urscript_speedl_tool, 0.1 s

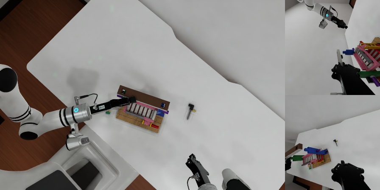R 174 679 -132, -5 87 49, 73 37 -58, 0. L -31 604 60, 97 1 26, 0 100 -2, 16. Camera 843, 0 99 13, 100 0 0

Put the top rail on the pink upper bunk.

speedl(in_tool([0.000, 0.000, 0.000, 0.00, 0.00, 0.00]), a=5) # right
rq_move(255) # right
speedl(in_tool([0.002, 0.031, 0.006, 0.03, 0.03, 0.07]), a=5) # left
rq_move(255) # left
